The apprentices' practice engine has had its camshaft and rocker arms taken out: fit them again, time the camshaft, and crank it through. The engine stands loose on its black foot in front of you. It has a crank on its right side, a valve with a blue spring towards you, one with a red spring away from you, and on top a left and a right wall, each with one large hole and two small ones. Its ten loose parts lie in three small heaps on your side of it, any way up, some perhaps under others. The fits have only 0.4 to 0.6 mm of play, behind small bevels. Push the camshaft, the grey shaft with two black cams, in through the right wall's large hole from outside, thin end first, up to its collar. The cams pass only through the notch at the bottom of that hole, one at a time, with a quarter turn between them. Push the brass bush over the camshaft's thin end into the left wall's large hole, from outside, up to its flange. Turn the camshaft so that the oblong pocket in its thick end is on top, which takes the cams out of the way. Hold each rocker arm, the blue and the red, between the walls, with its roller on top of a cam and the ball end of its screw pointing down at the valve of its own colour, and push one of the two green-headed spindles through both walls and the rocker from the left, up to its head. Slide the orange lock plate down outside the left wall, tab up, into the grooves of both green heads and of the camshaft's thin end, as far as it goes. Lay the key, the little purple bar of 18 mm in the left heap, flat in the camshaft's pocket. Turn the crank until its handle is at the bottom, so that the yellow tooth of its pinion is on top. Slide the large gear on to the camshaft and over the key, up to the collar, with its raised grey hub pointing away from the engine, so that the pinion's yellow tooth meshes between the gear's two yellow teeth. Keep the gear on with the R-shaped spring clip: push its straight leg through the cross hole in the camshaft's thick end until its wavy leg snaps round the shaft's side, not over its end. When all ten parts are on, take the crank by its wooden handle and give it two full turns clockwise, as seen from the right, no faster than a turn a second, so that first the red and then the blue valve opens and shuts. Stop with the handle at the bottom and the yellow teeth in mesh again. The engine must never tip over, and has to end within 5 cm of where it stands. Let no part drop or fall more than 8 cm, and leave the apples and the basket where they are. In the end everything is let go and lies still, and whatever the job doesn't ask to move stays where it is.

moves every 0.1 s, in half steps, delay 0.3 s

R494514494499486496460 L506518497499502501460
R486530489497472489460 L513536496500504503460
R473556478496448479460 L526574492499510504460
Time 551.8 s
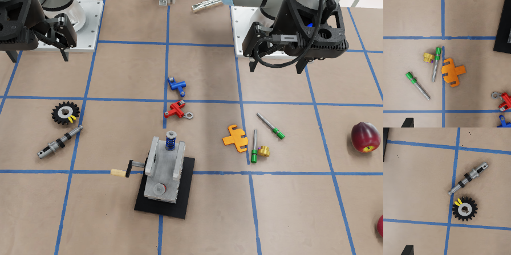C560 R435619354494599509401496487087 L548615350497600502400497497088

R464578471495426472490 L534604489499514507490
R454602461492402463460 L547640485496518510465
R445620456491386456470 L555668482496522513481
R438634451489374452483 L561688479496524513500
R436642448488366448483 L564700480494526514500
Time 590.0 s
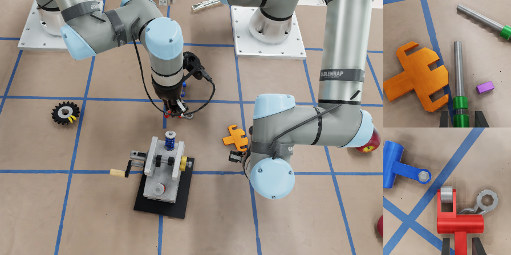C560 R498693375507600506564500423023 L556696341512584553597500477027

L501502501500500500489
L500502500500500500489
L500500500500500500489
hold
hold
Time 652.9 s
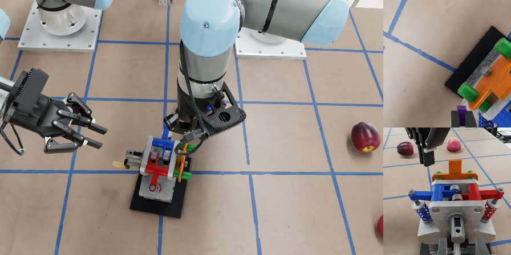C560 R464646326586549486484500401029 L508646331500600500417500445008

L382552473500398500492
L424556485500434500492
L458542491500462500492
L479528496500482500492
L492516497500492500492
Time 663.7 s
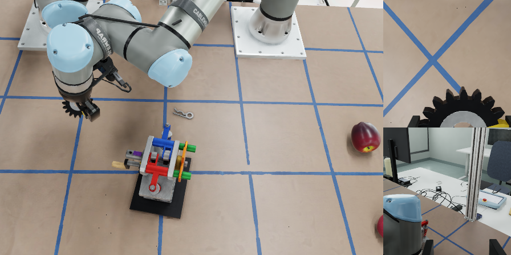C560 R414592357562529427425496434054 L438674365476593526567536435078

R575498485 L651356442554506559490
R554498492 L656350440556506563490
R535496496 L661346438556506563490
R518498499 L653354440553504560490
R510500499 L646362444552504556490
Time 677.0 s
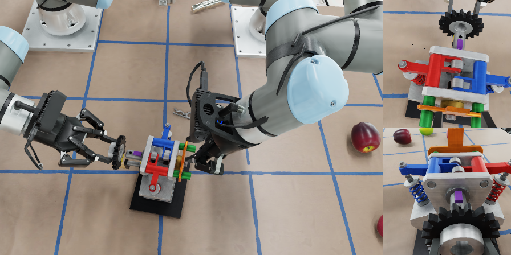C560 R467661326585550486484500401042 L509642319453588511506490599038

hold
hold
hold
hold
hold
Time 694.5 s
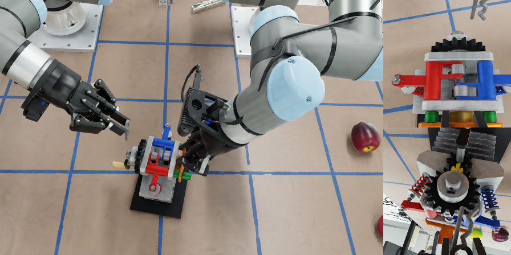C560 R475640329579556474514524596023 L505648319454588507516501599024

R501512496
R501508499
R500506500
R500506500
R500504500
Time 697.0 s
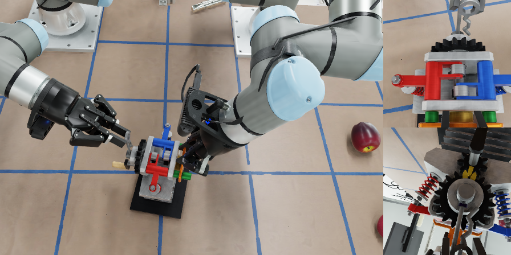C560 R476645326585545473517526595023 L505648319454588507516501599024

R503502500500500503490
R503502500500500506490
R503506500501500507490
R503506497500500508490
R503508497500500506490
R500512497
R500516497
R500518497
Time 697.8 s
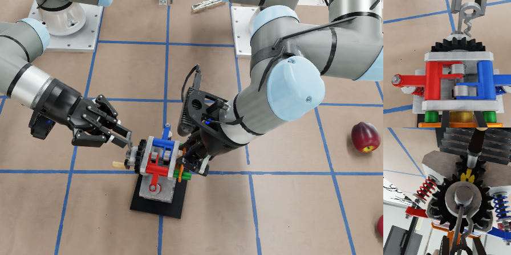C560 R477646326584547473516526595023 L505648319454588507516501599024

R499522499
R500524500
R500522500
R500522500
R499524499
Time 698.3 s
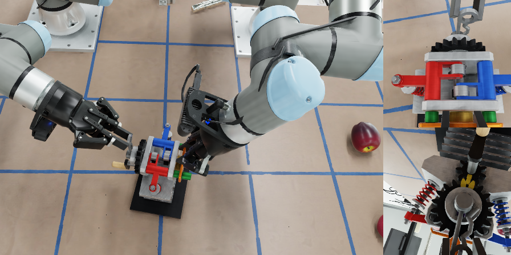C560 R477648326583548473516527595023 L505648319454588507516501599024

R497524500
R497524500
R497524500
R499518499
R499512499
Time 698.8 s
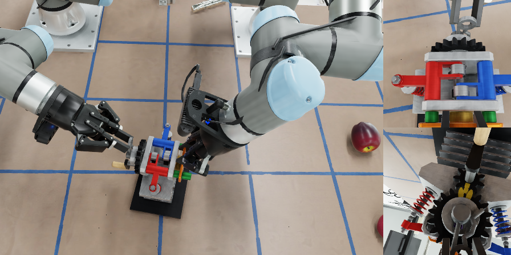C560 R477652326583548473516527595023 L505648319454588507516501599024

R499506499
hold
hold
hold
R499500501500500500514
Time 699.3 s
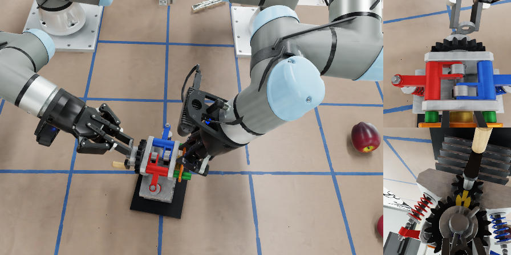C560 R477654326583548473516527595023 L505648319454588507516501599024

R499500501500500500508
R499500501500500500508
R500500500500500500508
R497498500
R496496501
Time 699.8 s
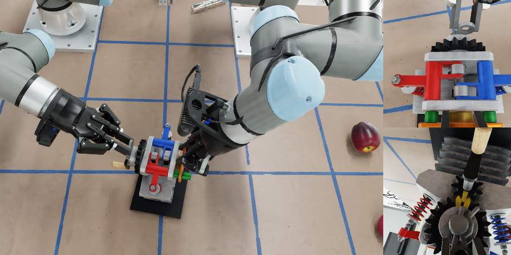C560 R477654326584548473516527595025 L505648319454588507516501599024

R487490504
R479486507
R470482510
R466480511
R456476515503500503500
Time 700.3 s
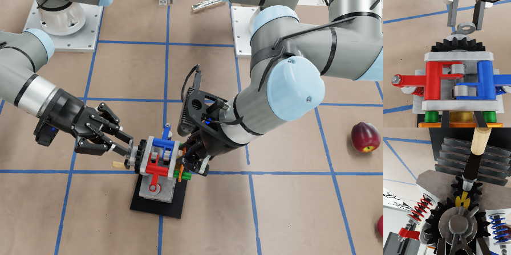C560 R476654326584548473516527595031 L505648319454588507516501599024

R446472516
R428504515517502512500
R412538510527502519500
R417586503538504527500
R424620493545504532500
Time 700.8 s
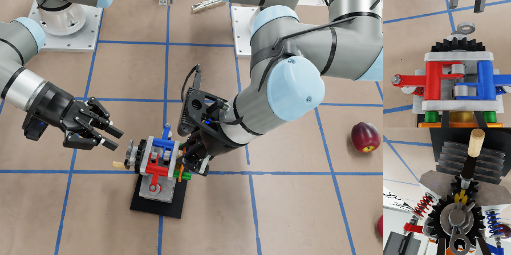C560 R470651328583549473516526595031 L505648319454588507516501599024

R455628491545504532500
R483628488542504529500
R507604490529504522500
R523580492520502514500
R521552493511502509500
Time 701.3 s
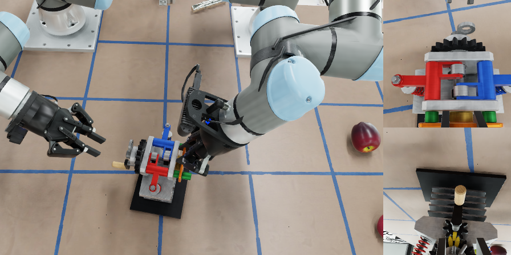C560 R459663328575563482515509598031 L505648319454588507516501599024

R517530495504500504500
R510516496
R507506496
R504502496
R503500497
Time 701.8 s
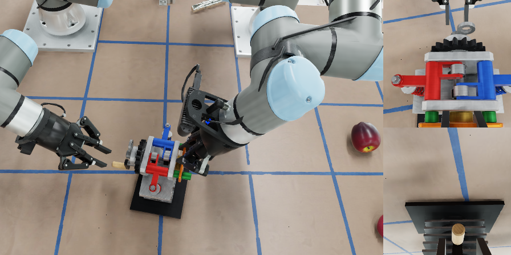C560 R461675327570570488516500599031 L505648319454588507516501599024

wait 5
R510510499
R521520499
R533530496
R538538496
R535536496
R530530496
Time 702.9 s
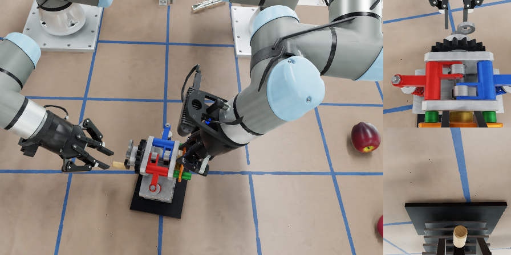C560 R462676326570570489516500599031 L505648319454588507516501599024

R520522497
R513512499
R506508500501500501472
R503504500501500501472
R500502500501500501472
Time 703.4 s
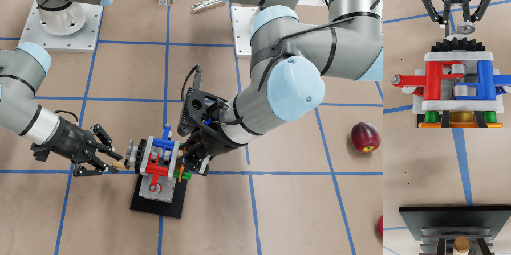C560 R467681326570570489516500599031 L505648319454588507516501599024

hold
R500500500500502500484
R500500500500502500488
R500500500500500500488
R501500501500500500488
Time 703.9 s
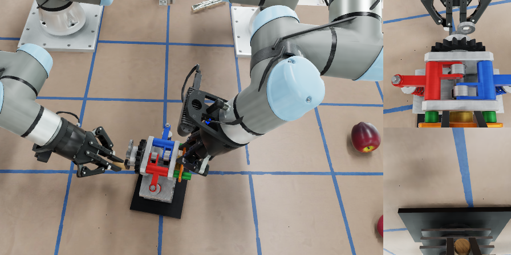C560 R468681326570571489516500599015 L505648319454588507516501599024

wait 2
R501498507
R501498510
R503494520
R505490528
R505480534
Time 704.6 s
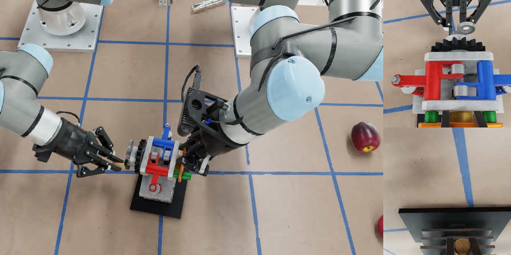C560 R468681326570571489516500599015 L505648319454588507516501599024

R505470537
R505460534
R504452527
R501446516
R500442506
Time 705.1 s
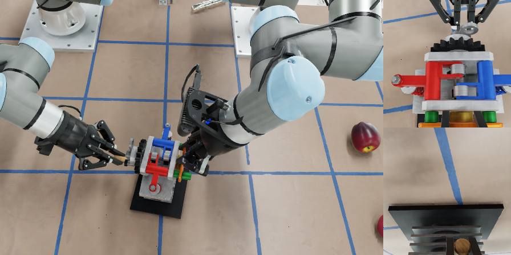C560 R468680330570571489516499599015 L505648319454588507516501599024

R499442493
R497444480
R495450469
R493456459
R491466450
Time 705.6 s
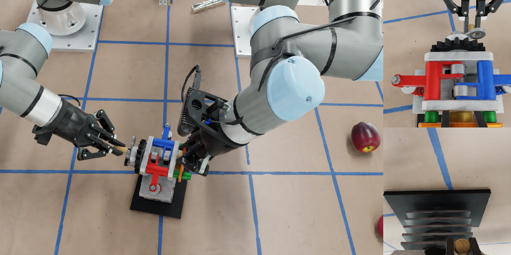C560 R469672333570571489516499599015 L505648319454588507516501599024

R491476445
R491492445
R489504443
R491518448
R492530452
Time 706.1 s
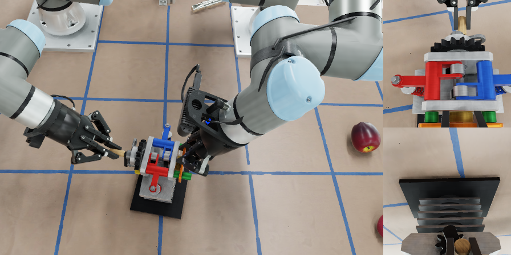C560 R468667327570571489516500599015 L505648319454588507516501599024

R493540462
R493548470
R496552484
R499556496
R500556508
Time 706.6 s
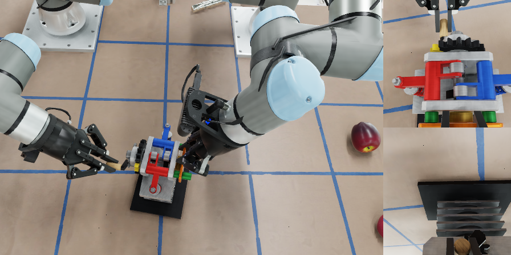C560 R467669319570571489516500599015 L505648319454588507516501599024

R503554520
R504546533
R507540541
R508526548
R509516552
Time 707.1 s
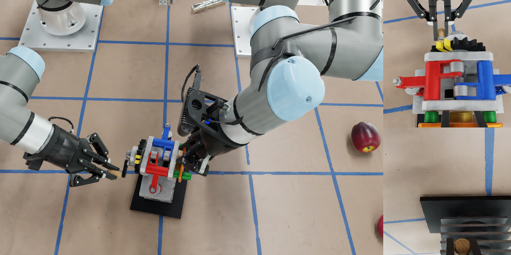C560 R467677319570571488516500599015 L505648319454588507516501599025

R509502552
R509490552
R508476548
R508466543
R505454534
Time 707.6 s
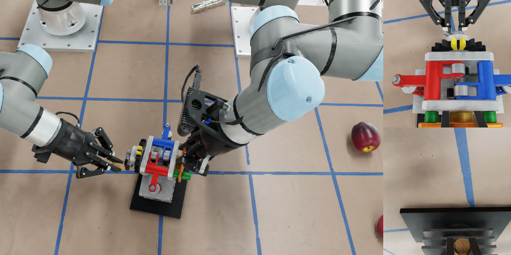C560 R468681326570571489516499599015 L505648319454588507516501599025

R504448524
R503442511
R500440500
R499442487
R496444476
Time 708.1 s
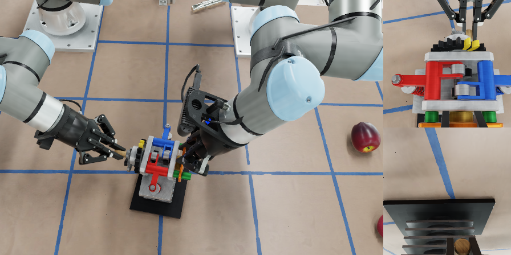C560 R469677332570571489516499599015 L505648319454588507516501599025

R495452463
R492458455
R491470448
R491480445
R491496445
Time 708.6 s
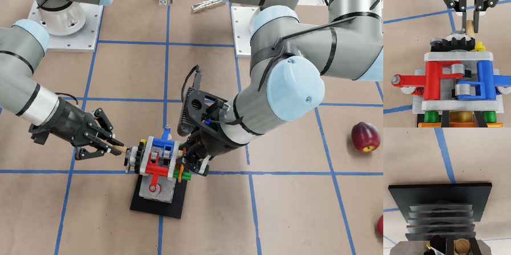C560 R469669331570571489516499599015 L505648319454588507516501599025

R491510445
R491522450
R492534455
R495544466
R495550474
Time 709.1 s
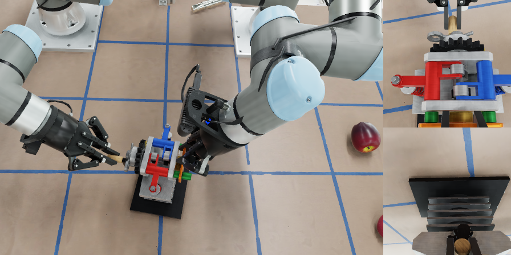C560 R467667323570571489516500599015 L505648319454588507516501599025

R497554489
R500556500
R501554513
R504552524
R505544534
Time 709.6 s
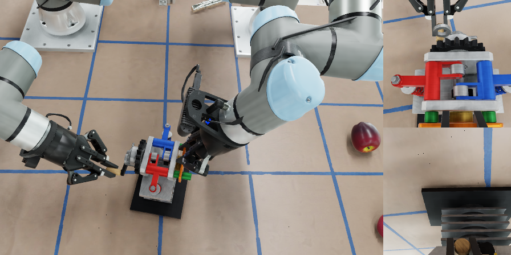C560 R467673318570571488516500599015 L505648319454588507516501599025

R507534541
R507522541
R507514538
R505506531
R504502524
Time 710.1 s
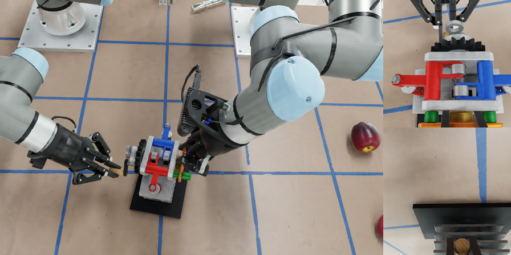C560 R467680321570571489516500599015 L505648319454588507516501599025

R503500517
R501498510
R500498506
hold
hold
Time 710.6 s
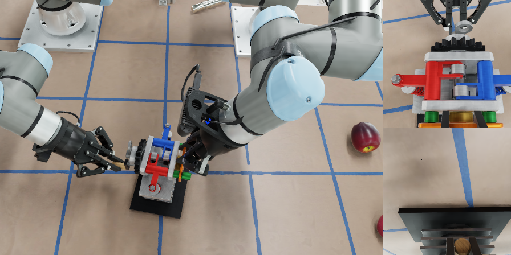C560 R468681326570571489516500599015 L505648319454588507516501599025

hold
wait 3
R500500497500500500514 L501500501501502499514
R500498497500500500514 L501500501500502500512
R499498499500500500514 L501500501501502499512
R499498499500500500514 L501500501501500499512
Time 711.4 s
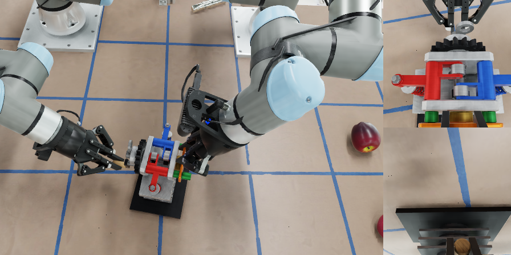C560 R468681327570571489516500599015 L505648319454588507516501599025

R497496497500500500509 L503498500501500499512
R496494499 L504492499
R486486500 L509482497
R476476501 L514472497
R469470502 L520462497
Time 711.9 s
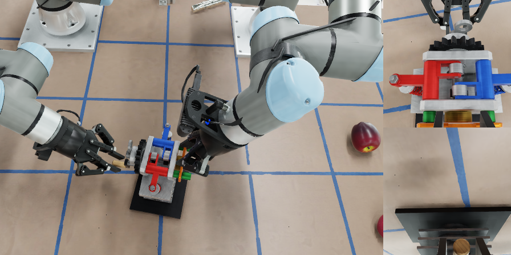C560 R468681327570571489516499599029 L505649319454589508517500599036

R465464504 L524454496
R456456507 L531442495
R449448508 L535430493
R442442509 L540422492
R439436509 L543416492
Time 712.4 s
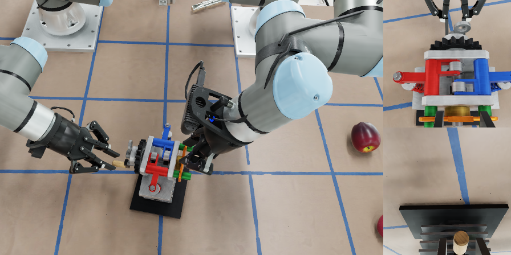C560 R465678327570571489516499599029 L507645319454589508517500599036

R450450507 L534434495
R466464505 L524452496
R480480503 L516470499
R490490501 L510482499
R494494500 L506490500
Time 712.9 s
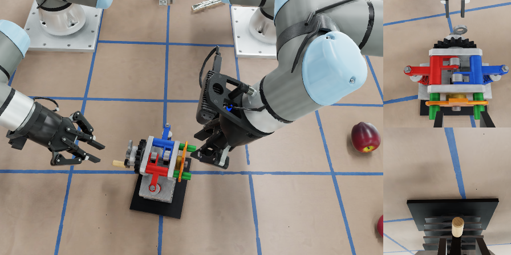C560 R457670328570571489516499599029 L512635318454589508517500599036

R497496497 L504492499
R499498499 L501496499
hold
hold
hold
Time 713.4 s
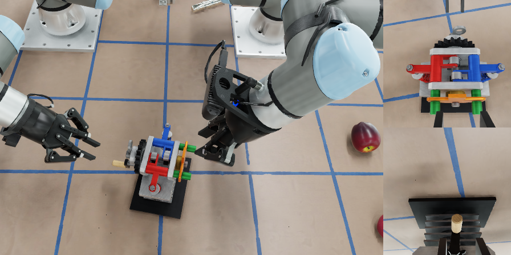C560 R455668329570571489516499599029 L514632318454589508517500599036

hold
hold
hold
hold
hold
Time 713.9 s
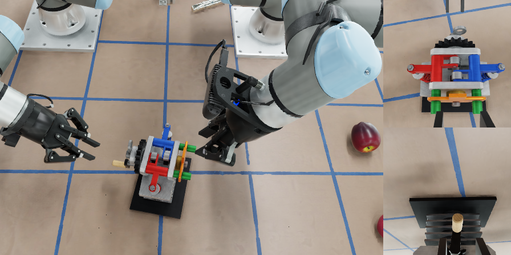C560 R455668329570571489516500599029 L514632318454589508517500599036

hold
hold
hold
hold
hold
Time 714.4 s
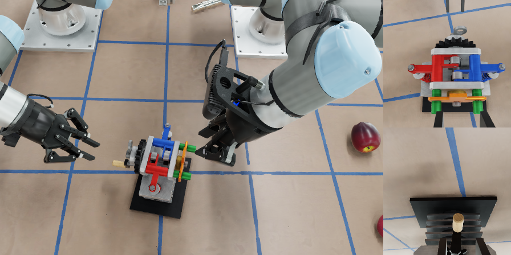C560 R455668328570571489516500599029 L514632317454589507517500599036

hold
